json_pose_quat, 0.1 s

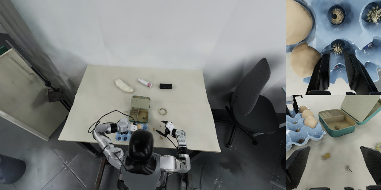R 290 -119 73, 45 84 -31, 88 -47 0, 82. L 245 140 29, 1 1 -100, -100 7 0, 21. Camera -145 -5 1119, 56 3 -83, 7 -100 1
{"right": {"position": [0.290, -0.119, 0.073], "rotation": [0.303, -0.691, -0.418, -0.506], "gripper": 0.082}, "left": {"position": [0.245, 0.140, 0.029], "rotation": [0.006, -0.682, 0.731, 0.003], "gripper": 0.021}}

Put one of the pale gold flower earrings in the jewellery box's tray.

{"left": {"position": [0.244, 0.140, 0.026], "rotation": [0.008, -0.681, 0.732, 0.003]}}
